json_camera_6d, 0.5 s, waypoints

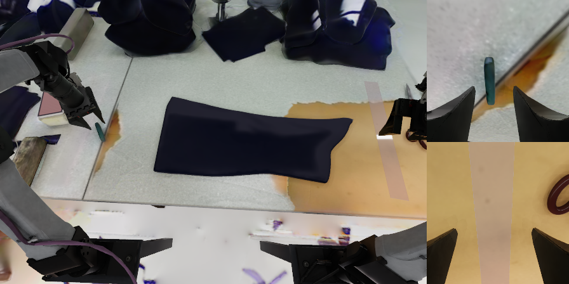R 584 -27 582, 9 4 100, 98 16 -9, 87. L -402 -67 624, -5 34 94, 85 -47 22, 44. Camera 568, -1 -44 -90
{"right": {"position": [0.584, -0.027, 0.582], "rotation": [0.165, -0.986, 0.026, 0.983, 0.162, -0.092], "gripper": 0.087}, "left": {"position": [-0.402, -0.067, 0.624], "rotation": [-0.517, -0.814, 0.264, 0.855, -0.472, 0.215], "gripper": 0.044}}

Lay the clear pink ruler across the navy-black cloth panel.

{"right": {"position": [0.574, -0.005, 0.601], "rotation": [0.179, -0.981, 0.072, 0.982, 0.175, -0.066], "gripper": 0.087}, "left": {"position": [-0.403, -0.049, 0.633], "rotation": [-0.501, -0.810, 0.305, 0.865, -0.455, 0.211], "gripper": 0.044}}
